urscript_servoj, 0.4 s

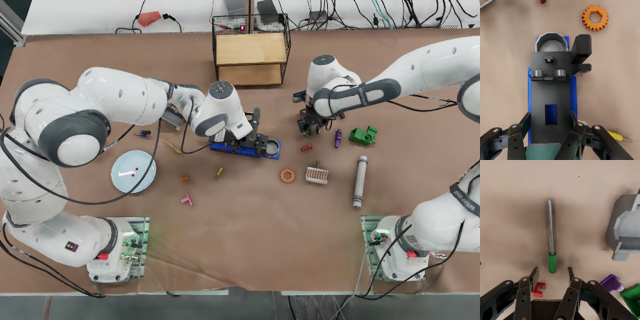R joints -8 38 39 -117 -25 127 29, 423 -259 20, -29 -10 -95, 32 -95 0, 50. L joints -24 30 -25 -119 12 153 45, 384 51 60, 0 -14 -99, -98 18 -2, 64. Camera -57 34 1055, 33 2 -94, -1 -100 -2
servoj([-0.1458, 0.6716, 0.6748, -2.0389, -0.4443, 2.2109, 0.5119]) # right
rq_move(101) # right
servoj([-0.4253, 0.5323, -0.4315, -2.0759, 0.2063, 2.6678, 0.7917]) # left
rq_move(58) # left

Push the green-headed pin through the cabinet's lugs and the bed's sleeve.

servoj([-0.1400, 0.6844, 0.6680, -2.0308, -0.4470, 2.2208, 0.5149]) # right
rq_move(254) # right
servoj([-0.4263, 0.5454, -0.4292, -2.0751, 0.2077, 2.6780, 0.7920]) # left
rq_move(181) # left
